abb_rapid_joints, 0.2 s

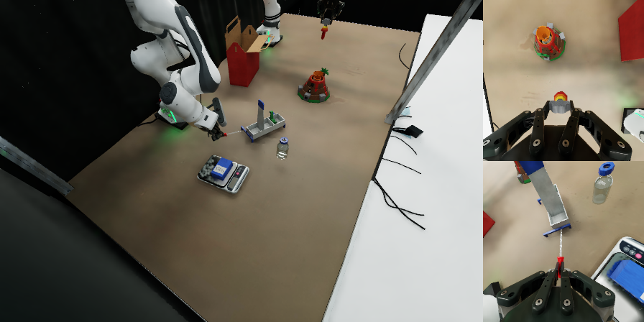R joints -21 -4 -4 -161 46 140 -110, 328 -595 92, 11 45 -89, 71 -66 -24, 8. L joints -18 -3 -11 -121 0 119 61, 469 267 299, 0 0 -100, -100 -1 0, 49. Camera 811 -1087 771, -37 48 -80, 84 54 -6
T_ROB_R: MoveAbsJ [-21.4,-4.2,-3.9,-160.5,45.7,140.1,-109.7], vmax, fine, tool0;
T_ROB_R: g_MoveTo 7.5;
T_ROB_L: MoveAbsJ [-18.1,-3.3,-11.2,-121.3,-0.4,118.7,60.7], vmax, fine, tool0;
T_ROB_L: g_MoveTo 48.8;

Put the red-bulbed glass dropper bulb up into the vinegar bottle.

T_ROB_R: MoveAbsJ [-21.6,-1.6,-3.6,-154.6,41.7,133.5,-96.4], vmax, fine, tool0;
T_ROB_R: g_MoveTo 0.0;
T_ROB_L: g_MoveTo 8.5;
